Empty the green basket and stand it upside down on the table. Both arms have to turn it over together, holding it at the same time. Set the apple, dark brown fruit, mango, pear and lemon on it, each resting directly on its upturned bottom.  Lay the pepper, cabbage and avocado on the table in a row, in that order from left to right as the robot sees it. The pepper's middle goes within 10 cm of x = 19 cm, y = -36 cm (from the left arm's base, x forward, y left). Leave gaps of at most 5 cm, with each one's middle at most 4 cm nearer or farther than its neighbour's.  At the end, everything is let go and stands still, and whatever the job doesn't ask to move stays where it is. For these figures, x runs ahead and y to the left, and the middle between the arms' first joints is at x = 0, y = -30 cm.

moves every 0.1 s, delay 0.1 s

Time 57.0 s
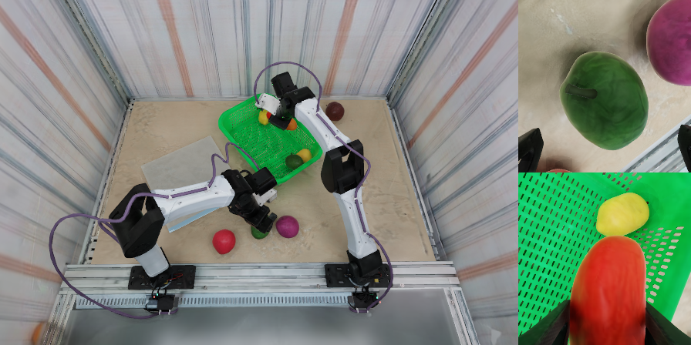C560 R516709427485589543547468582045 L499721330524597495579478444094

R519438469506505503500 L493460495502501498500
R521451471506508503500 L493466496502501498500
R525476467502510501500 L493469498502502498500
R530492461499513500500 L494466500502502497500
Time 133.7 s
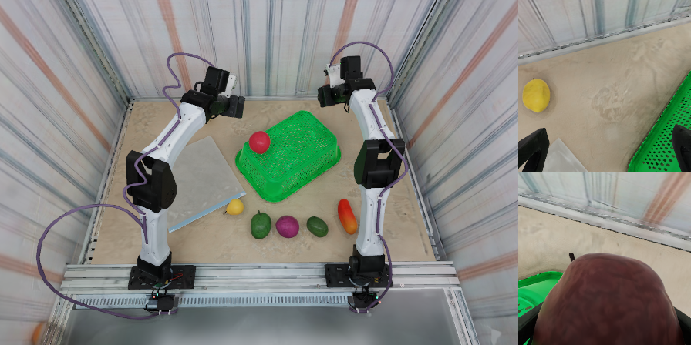C560 R559699444483579560596499528069 L472688428517571569598497479086

R468474475501497502500 L472489526513487495500
R469476474500497502500 L471488525514487495500
R467479469498497502500 L464489527515486494500
R474477474 L470488523512488495500
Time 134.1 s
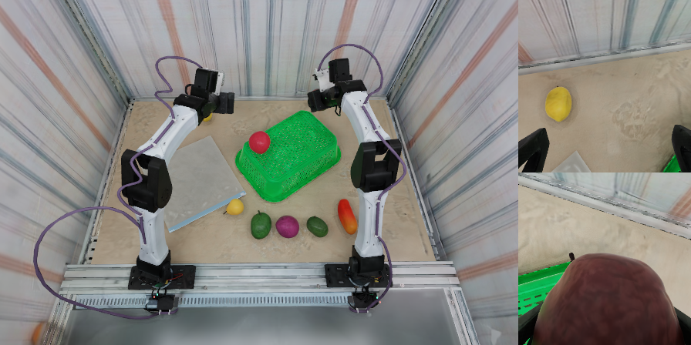C560 R548699438480581556594500533069 L463689434512564576599495489086

R477484476500498502500 L469490523513488495500
R481493478501498502500 L470493522514488495500
R480500478501497502500 L465499522514487495500
R483491487504498503500 L468510522512489496500
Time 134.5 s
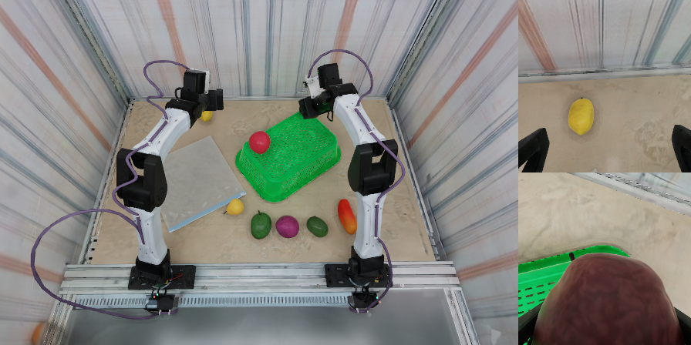C560 R542705431479585548593502537069 L452691439506558581600493498086

R487478496507499504500 L475517522510492497500
R493467502509501504500 L485524520508495497500
R496467501509501504500 L492523517506496498500
R496468501508501504500 L495530516504497498500
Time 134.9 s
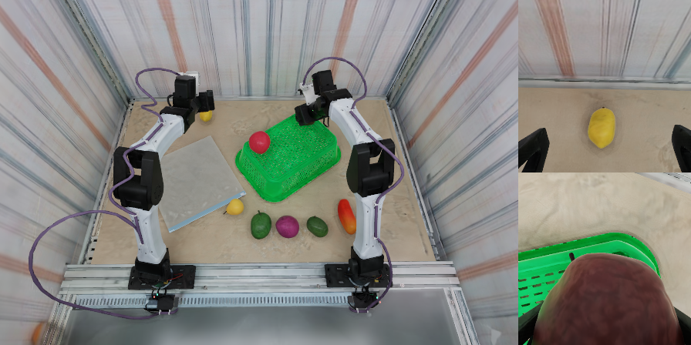C560 R540708430479586547592502539069 L445693443502551586600491503086

R496468501508501504500 L496537516
R496470500508501503500 L496542515
R496478499506500503500 L495542513
R496490499503500502500 L497537511
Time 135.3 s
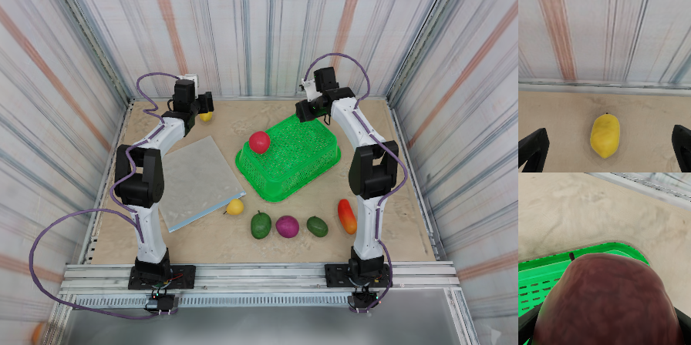C560 R540700430477581553593502537069 L443698445501549587599491504086

R497501500 L498532510
R499508499 L499531510
R499508499 L500532509
R500506499 L499535508
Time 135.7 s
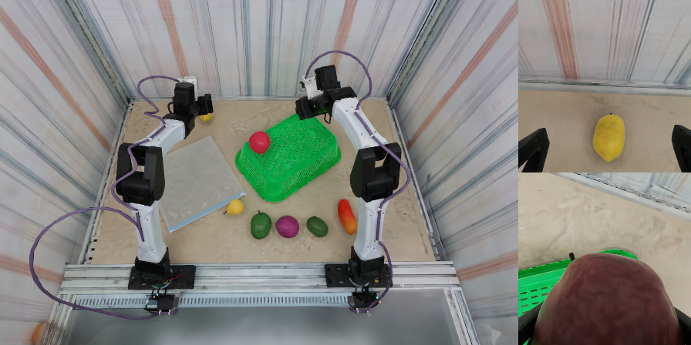C560 R539698430477580555593502537069 L442700446501548588599490505086

R500505500 L499536508
R500504500 L500533507
R500505500 L501529507
R500504500 L501527506
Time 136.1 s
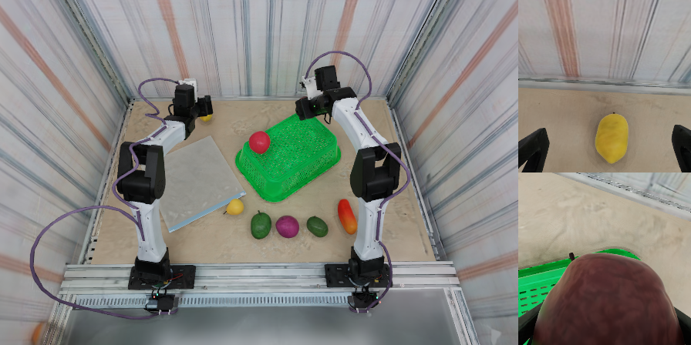C560 R539698430477580555593502537069 L441703447500548588599490505086

R500504500 L501526505
R500504500 L501526505
R500504500 L501527505497500500500
R500504500 L501525504497500500500
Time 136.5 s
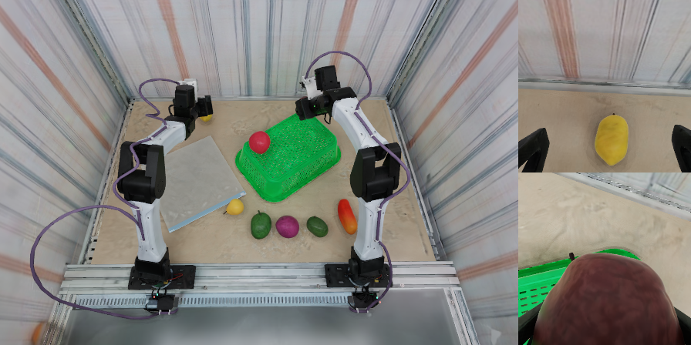C560 R539698430477580555593502537069 L442705448500548588599490505086

R500504500 L501516502
R500504500 L500504501
R500504500 L500496501
R500504500 L501496501
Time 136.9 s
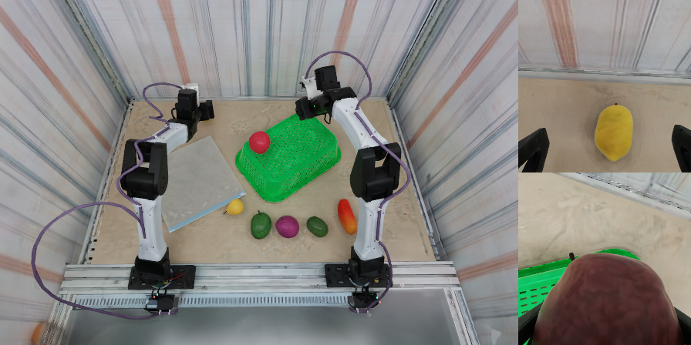C560 R539698430477580555593502537069 L442710448500550587599491505086

R500504500 L500498500
R500503500
R500503500
hold
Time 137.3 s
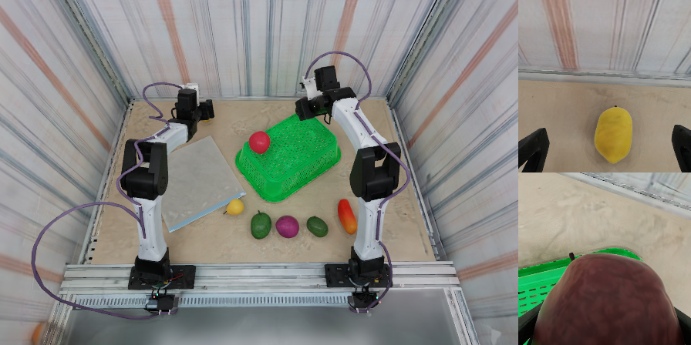C560 R539699430477581554593502537069 L442710448500550587599491505086

hold
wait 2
R500503500 L503513505500503503500
R500507500 L506526511500507507500
R500508500 L506530512499507508500
